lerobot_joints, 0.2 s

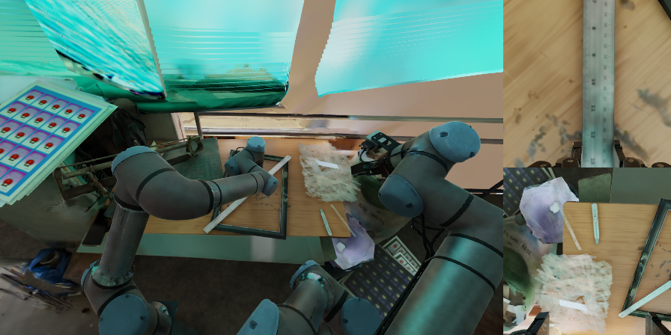R joints 45 -127 111 -94 -71 -42, 369 -385 419, 47 0 -88, -1 100 -1, 87. L joints 47 -54 87 -123 -90 0, 590 -33 26, 0 0 -100, 67 75 0, 31. Camera -79 -6 959, 65 -1 -76, 1 -100 2
{"right_j1.pos": 45.1, "right_j2.pos": -127.1, "right_j3.pos": 110.6, "right_j4.pos": -93.6, "right_j5.pos": -70.8, "right_j6.pos": -41.8, "right_grip.pos": 100, "left_j1.pos": 47.4, "left_j2.pos": -53.5, "left_j3.pos": 87.1, "left_j4.pos": -123.4, "left_j5.pos": -89.9, "left_j6.pos": -0.1, "left_grip.pos": 35}

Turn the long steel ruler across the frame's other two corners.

{"right_j1.pos": 45.1, "right_j2.pos": -127.1, "right_j3.pos": 110.6, "right_j4.pos": -93.6, "right_j5.pos": -70.8, "right_j6.pos": -41.8, "right_grip.pos": 100, "left_j1.pos": 47.5, "left_j2.pos": -54.9, "left_j3.pos": 85.6, "left_j4.pos": -120.0, "left_j5.pos": -90.0, "left_j6.pos": -5.3, "left_grip.pos": 24}
